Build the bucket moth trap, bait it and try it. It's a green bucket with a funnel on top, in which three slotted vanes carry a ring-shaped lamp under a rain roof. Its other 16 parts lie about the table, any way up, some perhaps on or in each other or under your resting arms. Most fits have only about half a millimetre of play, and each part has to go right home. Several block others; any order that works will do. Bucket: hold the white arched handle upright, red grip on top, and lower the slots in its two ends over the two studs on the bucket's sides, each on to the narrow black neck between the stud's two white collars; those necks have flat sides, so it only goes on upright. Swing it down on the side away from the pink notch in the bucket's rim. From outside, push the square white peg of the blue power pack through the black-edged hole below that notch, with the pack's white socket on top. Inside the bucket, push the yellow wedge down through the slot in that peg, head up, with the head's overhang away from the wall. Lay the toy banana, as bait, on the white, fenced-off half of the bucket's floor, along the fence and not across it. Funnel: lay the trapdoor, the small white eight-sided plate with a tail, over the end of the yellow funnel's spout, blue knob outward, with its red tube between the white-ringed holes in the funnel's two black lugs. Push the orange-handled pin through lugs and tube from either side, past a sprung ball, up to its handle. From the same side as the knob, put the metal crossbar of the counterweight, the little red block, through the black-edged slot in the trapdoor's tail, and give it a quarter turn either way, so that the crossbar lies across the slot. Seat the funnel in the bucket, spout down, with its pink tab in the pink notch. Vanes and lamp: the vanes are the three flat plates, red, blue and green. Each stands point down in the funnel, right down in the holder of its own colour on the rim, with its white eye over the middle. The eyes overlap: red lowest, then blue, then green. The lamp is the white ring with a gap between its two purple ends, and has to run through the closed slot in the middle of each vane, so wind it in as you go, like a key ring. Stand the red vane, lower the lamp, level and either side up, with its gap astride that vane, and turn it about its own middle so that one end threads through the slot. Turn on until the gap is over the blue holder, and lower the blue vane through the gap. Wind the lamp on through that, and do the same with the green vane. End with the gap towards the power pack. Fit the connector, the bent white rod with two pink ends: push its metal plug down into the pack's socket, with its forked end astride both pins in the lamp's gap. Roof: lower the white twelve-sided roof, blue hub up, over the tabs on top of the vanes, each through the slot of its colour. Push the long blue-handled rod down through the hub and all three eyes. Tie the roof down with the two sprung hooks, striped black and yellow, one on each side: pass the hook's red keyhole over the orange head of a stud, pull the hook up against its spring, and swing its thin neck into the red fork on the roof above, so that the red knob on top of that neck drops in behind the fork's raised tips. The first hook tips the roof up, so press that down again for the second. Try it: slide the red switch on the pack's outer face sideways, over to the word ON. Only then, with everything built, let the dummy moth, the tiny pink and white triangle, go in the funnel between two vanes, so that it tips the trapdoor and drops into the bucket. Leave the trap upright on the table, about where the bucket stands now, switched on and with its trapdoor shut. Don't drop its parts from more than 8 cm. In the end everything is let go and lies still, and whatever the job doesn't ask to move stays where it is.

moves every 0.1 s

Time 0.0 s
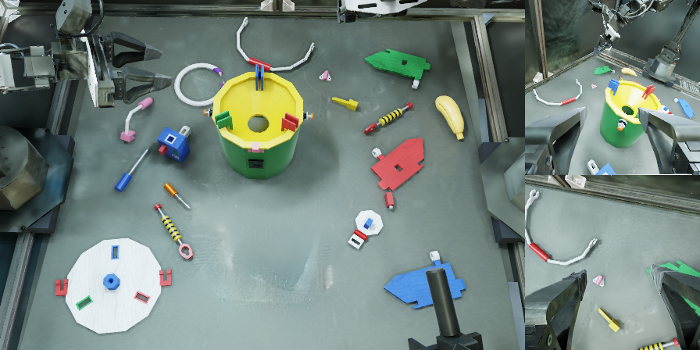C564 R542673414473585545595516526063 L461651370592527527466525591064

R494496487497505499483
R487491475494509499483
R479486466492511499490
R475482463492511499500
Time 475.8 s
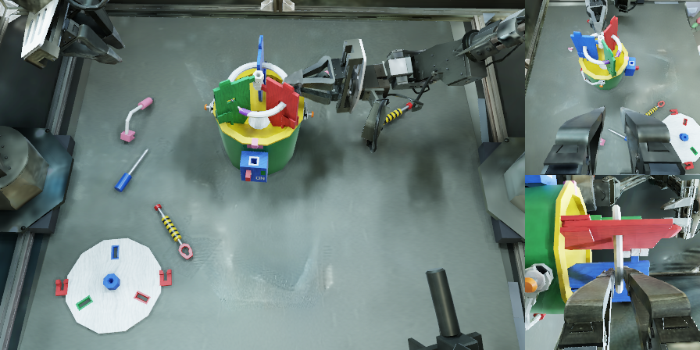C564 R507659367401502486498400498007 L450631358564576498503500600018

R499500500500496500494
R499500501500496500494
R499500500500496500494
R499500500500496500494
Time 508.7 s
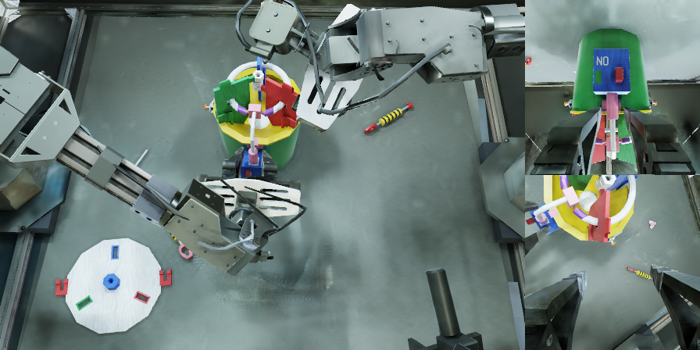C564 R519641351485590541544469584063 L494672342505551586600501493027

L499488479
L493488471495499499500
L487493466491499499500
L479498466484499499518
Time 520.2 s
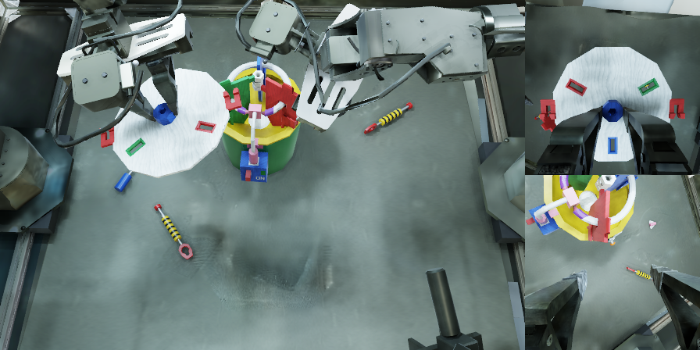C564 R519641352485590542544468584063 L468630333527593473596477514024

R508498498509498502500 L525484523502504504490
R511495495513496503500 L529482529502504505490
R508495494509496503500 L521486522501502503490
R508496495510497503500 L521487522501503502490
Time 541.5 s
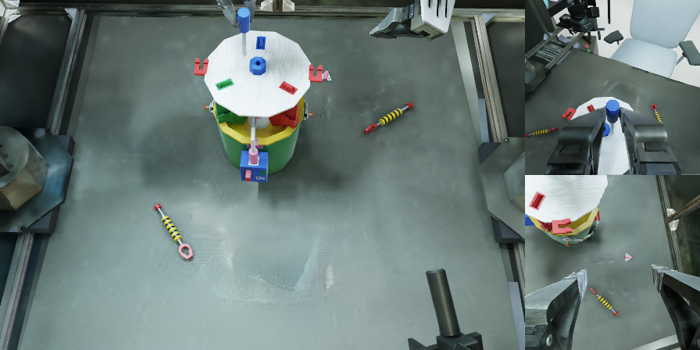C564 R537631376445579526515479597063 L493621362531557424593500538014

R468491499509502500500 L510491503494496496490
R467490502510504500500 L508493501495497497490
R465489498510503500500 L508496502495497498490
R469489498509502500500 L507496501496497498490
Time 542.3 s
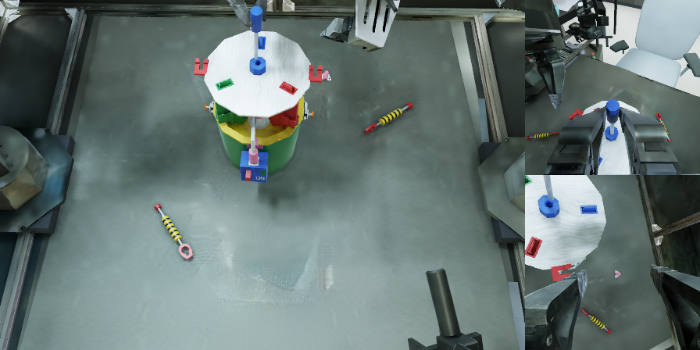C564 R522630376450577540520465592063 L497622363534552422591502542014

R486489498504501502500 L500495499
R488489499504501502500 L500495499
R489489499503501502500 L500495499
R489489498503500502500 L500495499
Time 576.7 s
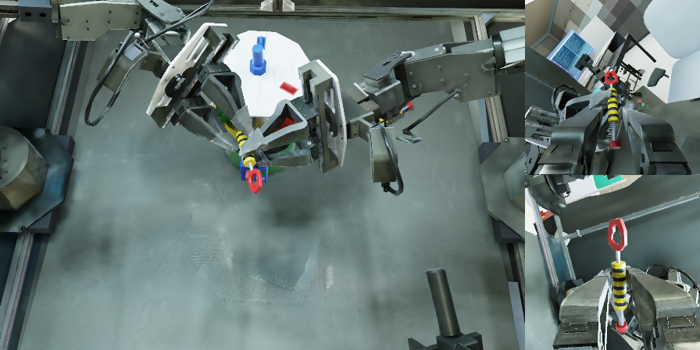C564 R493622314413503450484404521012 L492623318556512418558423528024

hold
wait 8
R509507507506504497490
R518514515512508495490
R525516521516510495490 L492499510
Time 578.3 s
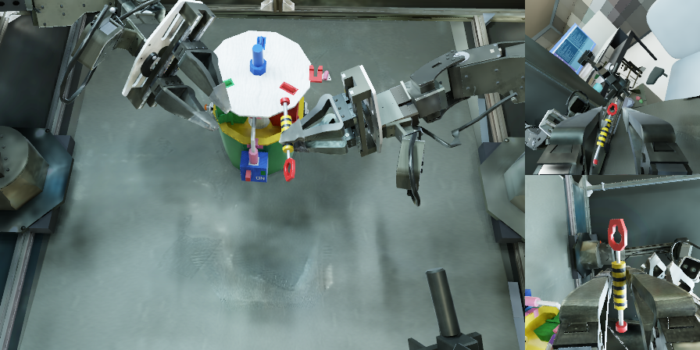C564 R506633325407525473475403497012 L485620325560514421560427533024

R528522526519511494490 L479499509495484514500
R518514517513507496490 L487502505497489510500
R518515517513506496490 L489502504497488510500
R520518520515507495490 L488502503495486512500
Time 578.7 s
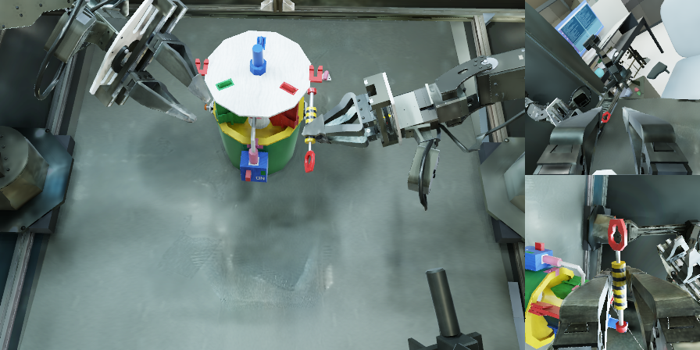C564 R514639332407534487468407483012 L480618326570519431562437546024

R523523524518509494490 L486501501495484514500
R522525525520509493490 L486504498495485515500
R520525525520508492490 L486506498496485515500
R518524526521508492490 L485509497496486516500
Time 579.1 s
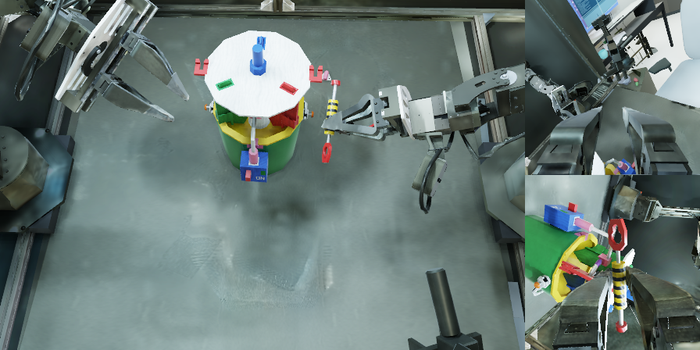C564 R521647340410543506457415468012 L474616326578527443562452562024

R515522526520508492490 L485511498497486516500
R513521524520507492490 L486512499498485516500
R511519524521507492490 L487512500498485515500
R509519524522506491490 L487512501498484514500
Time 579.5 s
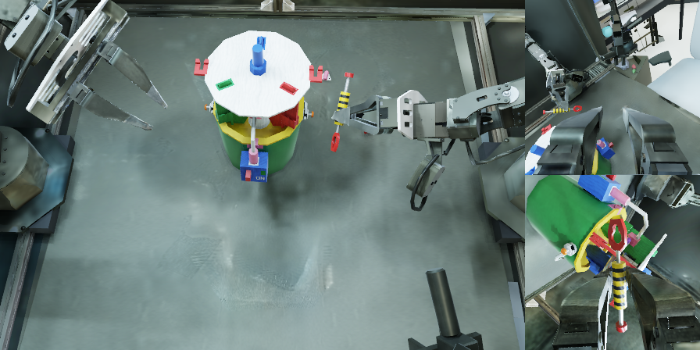C564 R526653347415547522448426457012 L468618324580538454559466573024

R506517523522506491490 L488510502499484513500
R504517524521506490490 L488509503499484512500
R501516523521505490490 L490507504499484511500
R500516523522506489490 L491503505499483509500
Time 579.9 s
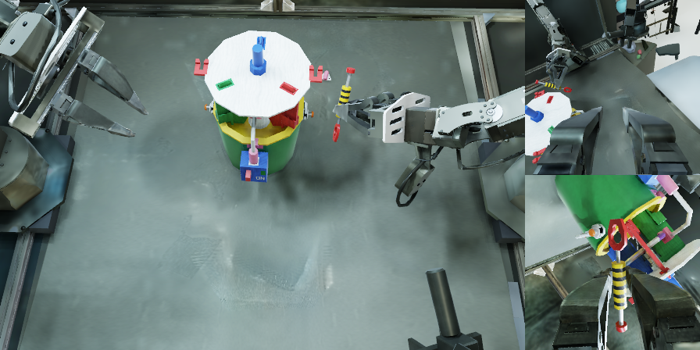C564 R528660356424550542435447446012 L462622325580552469545482588024

R498514521522505490490 L491503503499484509500
R496512520522504490490 L490505503500484509500
R492509519521504491490 L490509503500484511500
R489507519520504491490 L490509502500486511500
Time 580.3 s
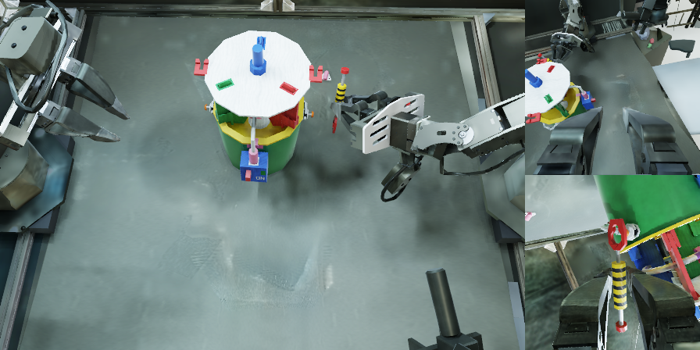C564 R528666362434548558425469441012 L456625325577562482528493596024

R491503512514502494490 L495505502501491507500
R489499507509500497490 L496506502501491507500
R487498505506500499490 L497507502500490508500
R486497505506499499490 L496507500500491508500
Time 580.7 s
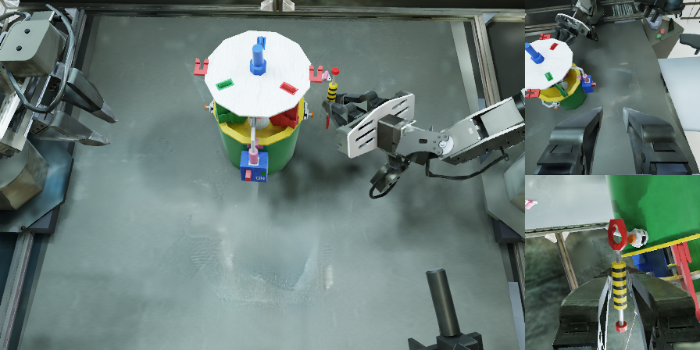C564 R525668364437546563423478440012 L452627325571569489517498599024

R490496505504500499490 L500504500501494504500
R493495505503500500490 L501504500501495504500
R493495505503500500490 L500505500501495504500
R493495506503500500490 L500505500501494505500
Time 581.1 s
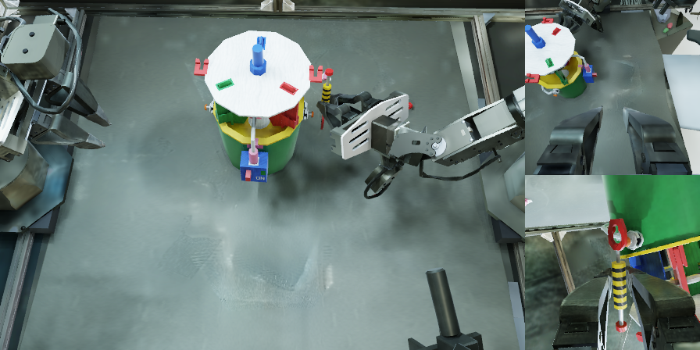C564 R523668364437546563423479439012 L450629325568573493510501600024

R492495505 L499504500501493505500
R493495505 L500504500501494505500
R494495505 L502502500501497503500
R496496505 L505501500
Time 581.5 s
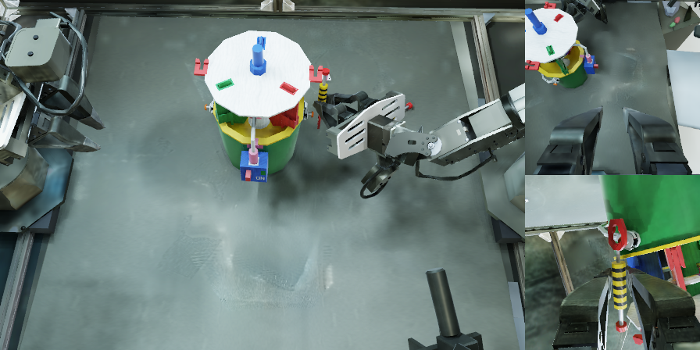C564 R521668364437546563423479439012 L448630325564577496504502600024

R497496505 L506500500
R497495504 L506500500
R497496504 L506499501
R497495504 L506499500
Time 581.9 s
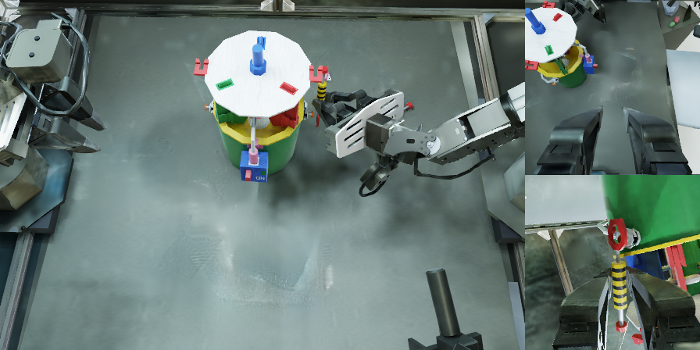C564 R521667365437545564424480439012 L448630325564577496504502600024

R499498503 L505500501
R500499502 L503499501
hold
hold
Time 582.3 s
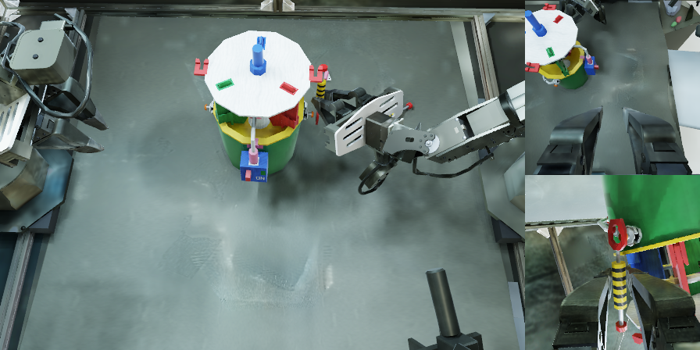C564 R521667366437544564423480439012 L449630325564577497504501600024

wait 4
R499500500
R499500501
hold
R498501500
hold
hold
R498499500
hold
R498500500
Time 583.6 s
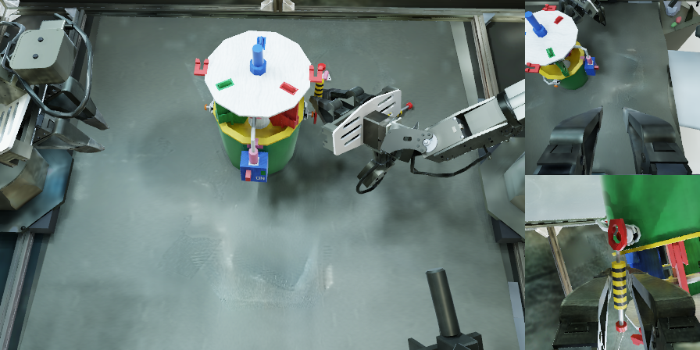C564 R520667366437544564423480439012 L449630325564577497504501600024

hold
R498500500
R498500500
R497499500
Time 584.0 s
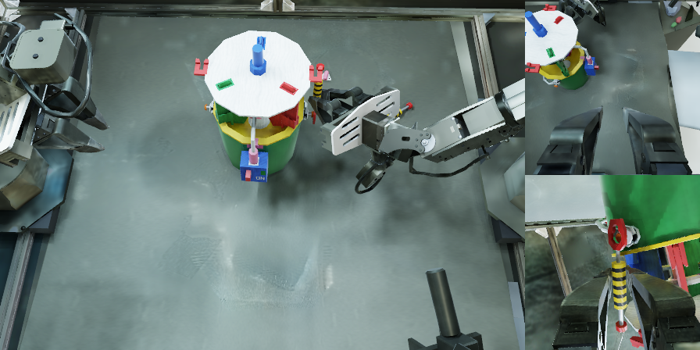C564 R519667366437544564423480439012 L449630325564577497504501600024

R497499500
R497500500
R497501500
R497500500
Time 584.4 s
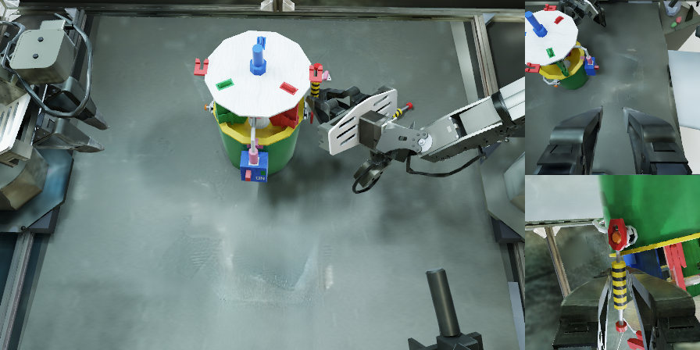C564 R518667366437544564423480439012 L449630325564577497504501600024

R497500500
R497500500
R497500500
R498500500
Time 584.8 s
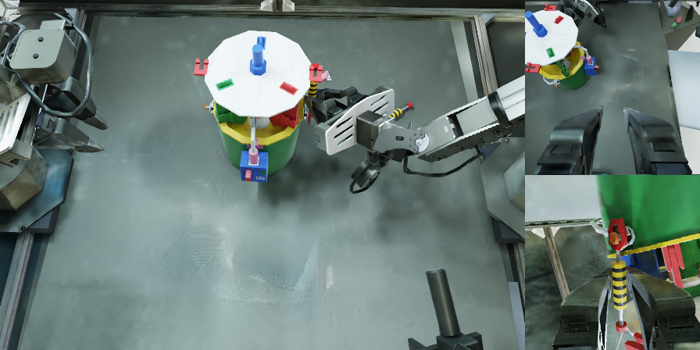C564 R517667366437544564423480439012 L449630325564577497504501600024

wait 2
R499499499
hold
R500498500
R500497500
R500496500
R501495500
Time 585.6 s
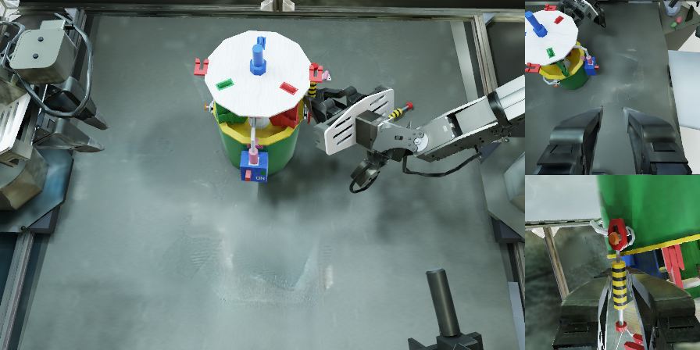C564 R517667366438545564423481439012 L449630325564577497504501600024

R501492501
R501491502
R500489503
R500490502
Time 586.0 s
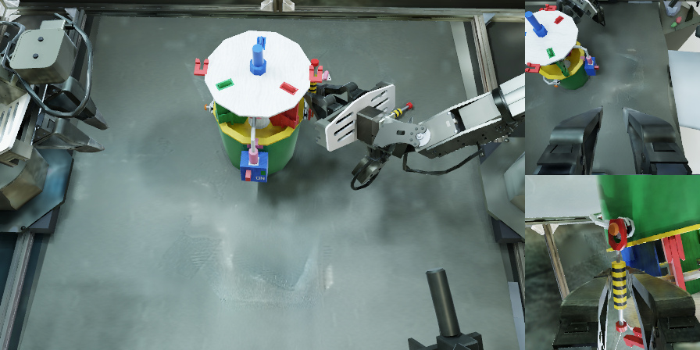C564 R517665367438545564423481438012 L449630325564577497504501600024

R501489503
R501489502
R500491502
R500493501
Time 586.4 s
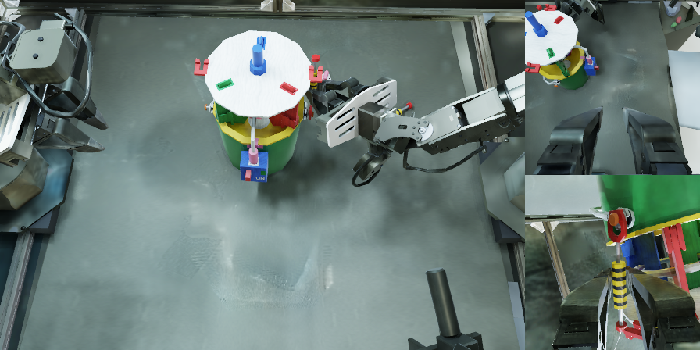C564 R518663367438545564423481439012 L449630325564577497504501600024

R500494501
R500495501
R500495501
R500495501
R500496501
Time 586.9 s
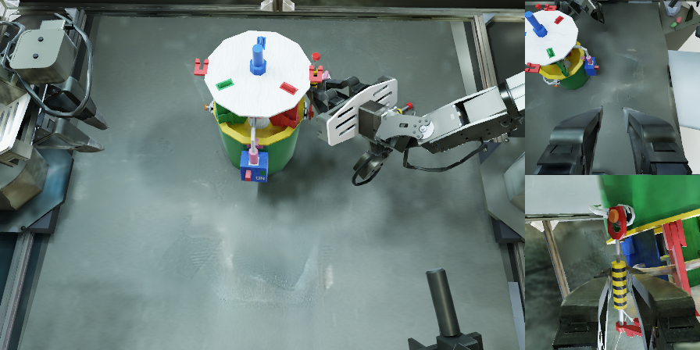C564 R518662367437545564423481439012 L449630325564577497504501600024

R499497500
hold
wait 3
R500499498502500500490
R500498497505500500490
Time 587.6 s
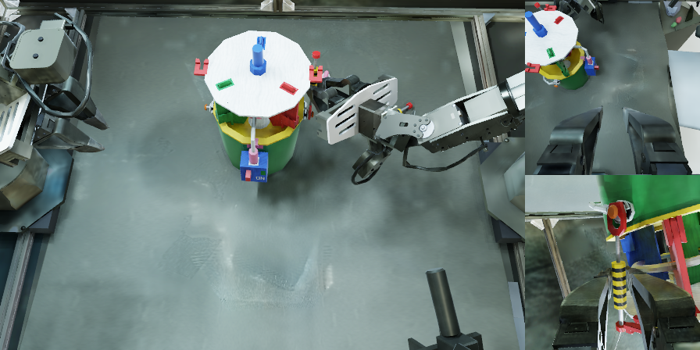C564 R518661368438543565423481439012 L449630325564577497504501600024

R501499496506500500490
R501501495507500499490
R501504495507499498490
R500505495507499498490
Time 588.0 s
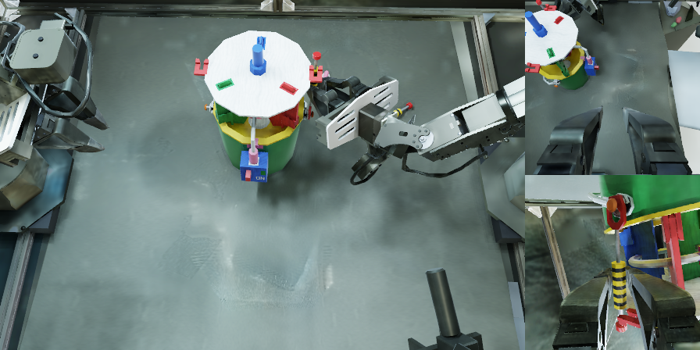C564 R517660367438538568423486438012 L449630325564577497504501600024

R500504495507499499490
R501504495507499499490
R501504495507499499490
R501504495508499499490
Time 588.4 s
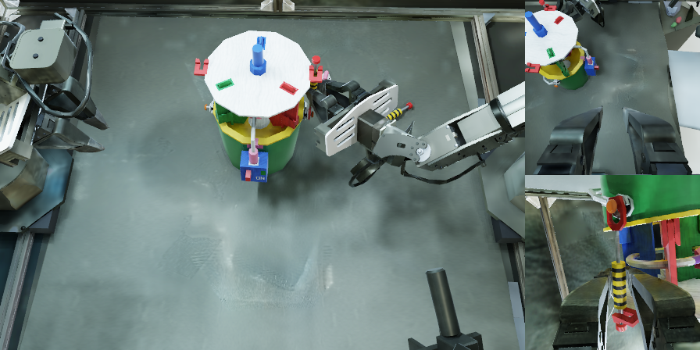C564 R517660366438533571423491437012 L449630325564577497504501600024

R501505495507499498490
R501506495507499498490
R501504495506499499490
R501504496506499498490
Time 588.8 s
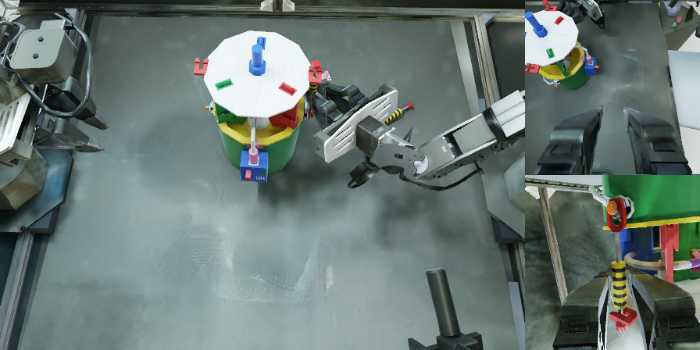C564 R517660365439529573422495437012 L449630325564577497504501600024

R501504496506499498490
R501505495507499498490
R501505496505499499490
R501504497503499499490
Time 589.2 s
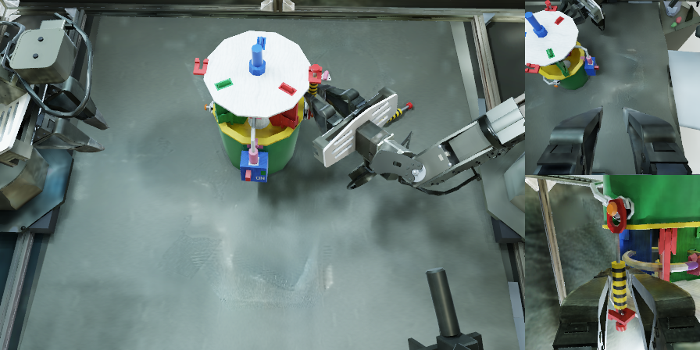C564 R517660364439525575422499437012 L449630325564577497504501600024

R501504498
R501504498
R501504498
R501503499
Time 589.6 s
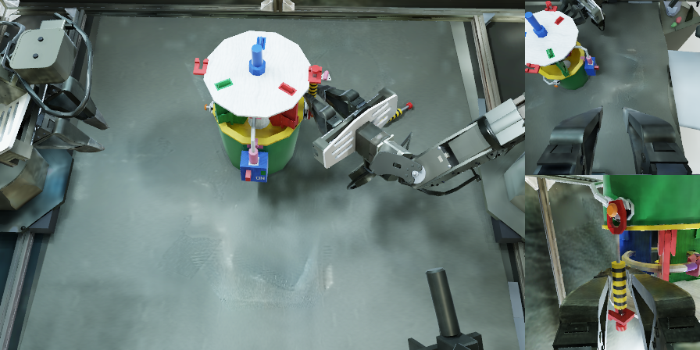C564 R517660364439525575423500437012 L449630325564577497504501600024

R501503498
R501502499
R502502499
R501502499
hold
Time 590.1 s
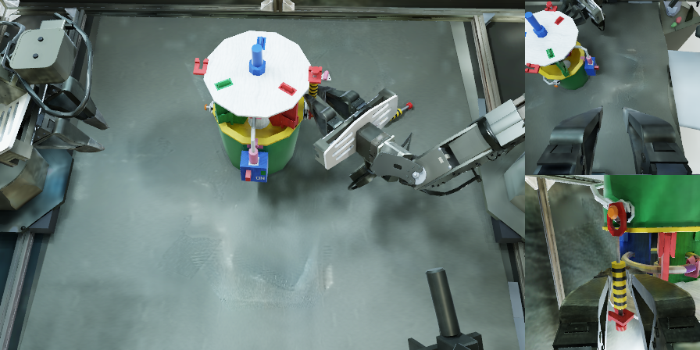C564 R517660364438525575423501436012 L449630325564577497504501600024

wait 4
R500501499
R500503499
R500504499
R500504499
R499504499
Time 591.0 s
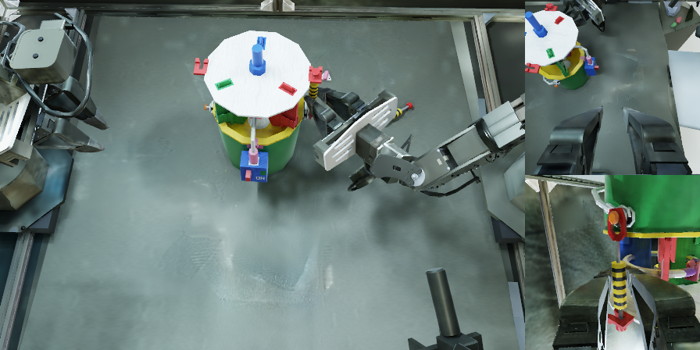C564 R517662364439525575423501437012 L449630325564577497504501600024

R500505499
R500503499
hold
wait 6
R500501499500500500516
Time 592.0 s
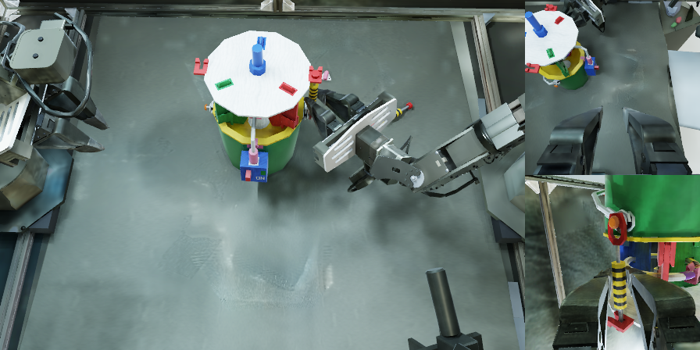C564 R517663364439525575423501437013 L449630325564577497504501600024

R499501499501500500516
R500501500501500500512
R501500503
R501500504
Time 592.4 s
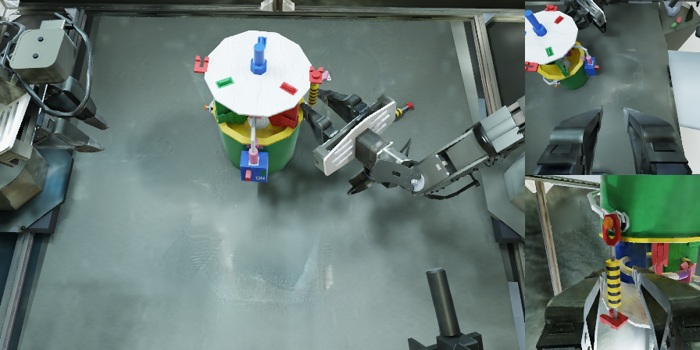C564 R517663362438524574424501436026 L449630325564577497504501600024

R501500504
R501500504
R501500503
R501500503
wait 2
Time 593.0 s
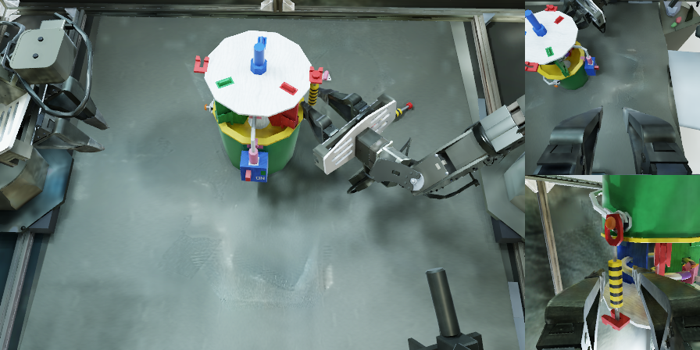C564 R517663363438524575423501436026 L449630325564577497504501600024

hold
R508497492499501500500
R517494483
R522494481494504501500
R522497484490507502500
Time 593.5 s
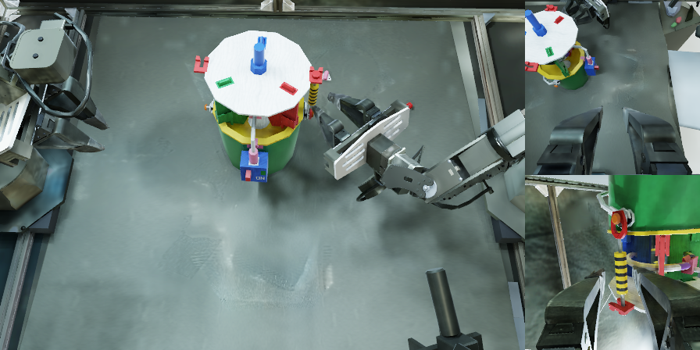C564 R523662360442527577420497440026 L449630325564577497504501600024

R521503493486511502509
R519506499485513502509
R516507502484514502505
R512506502483514503500
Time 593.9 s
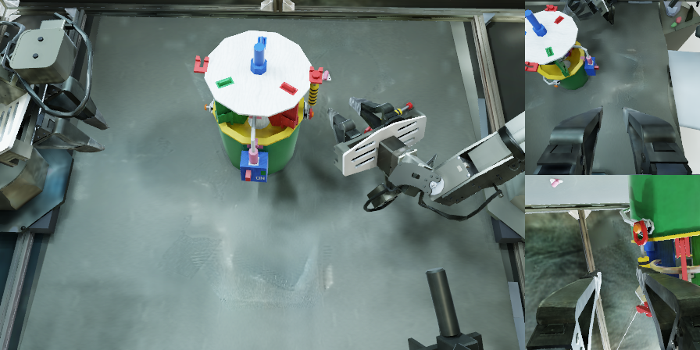C564 R530665360454540579412488455035 L449630325564577497504501600024

R511507504482515504500
R510507505482515504500
R510507506482516505500
R510507506482516505500
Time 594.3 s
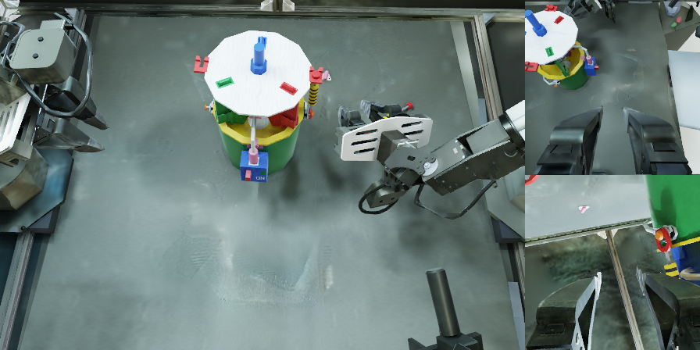C564 R535669362467554578406478476035 L449630325564577497504501600024

R509507506482516505500
R509508506482515505500
R508508505482515505500
R508507505482515505500
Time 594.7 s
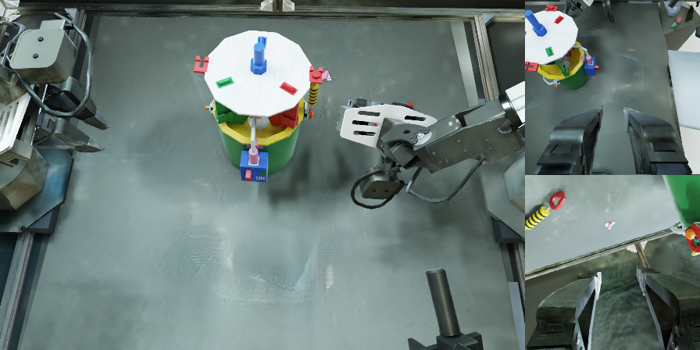C564 R540673366480568571404472500035 L449630325564577497504501600024

R507507505482515504500
R507506505482514504500
R507506506483514505500
R507506505483515505500
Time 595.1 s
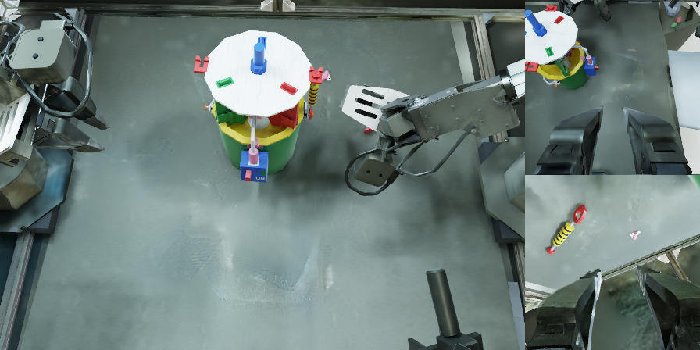C564 R545677368490580559407472523035 L449630325564577497504501600024

R507506505483515505500
R506506505483515505500
R505506505483515506500
R505506505483515506500
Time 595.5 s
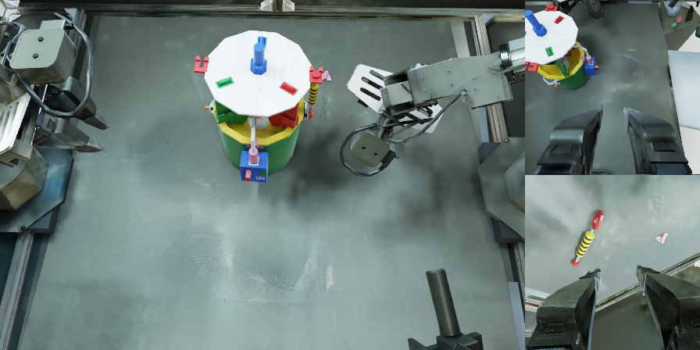C564 R550681371498590543414476545035 L449630325564577497504501600024

R504506505483515506500
R504506506483515506500
R503505506483515506500
R503505507483516506500
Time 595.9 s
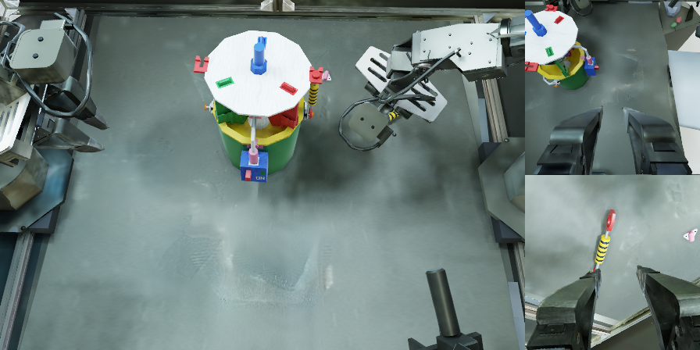C564 R555684374501597525425484564035 L449630325564577497504501600024

R504507506483516506500
R504509506483516506500
R503512506484515505500
R501513506486513505500
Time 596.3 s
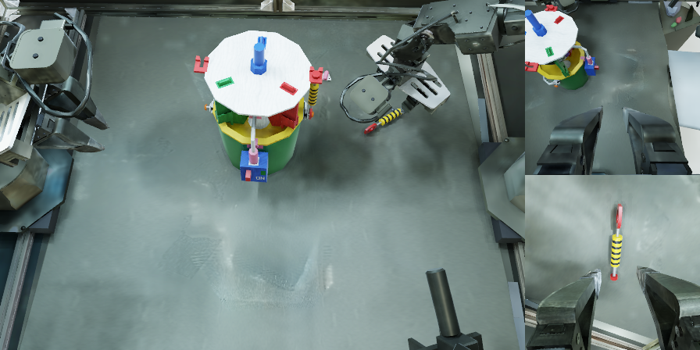C564 R559689376500600505439496579035 L449630325564577497504501600024

R498511505490510504500
R494510503495506504500
R494510500498503503500
R493509500499501503500
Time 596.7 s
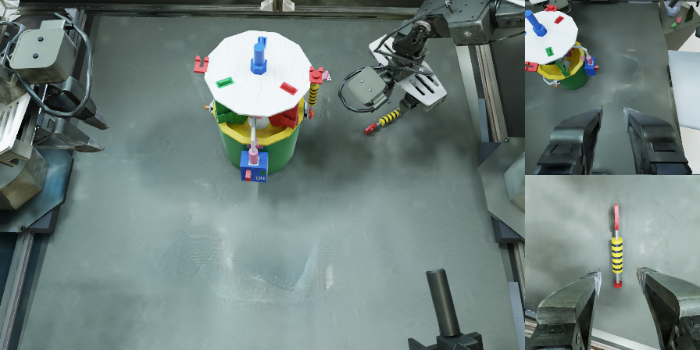C564 R560693377498600499444500583035 L449630325564577497504501600024

R495509499
R496508499
R497508499
R497509499499501502500
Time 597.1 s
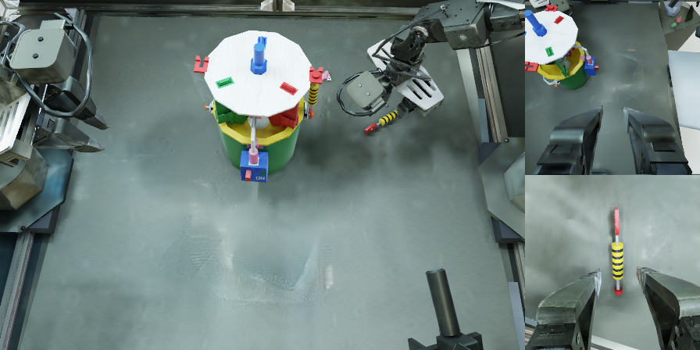C564 R559696377498600499445500583035 L449630325564577497504501600024

R497506499
R497503499
R497501499
R497500499
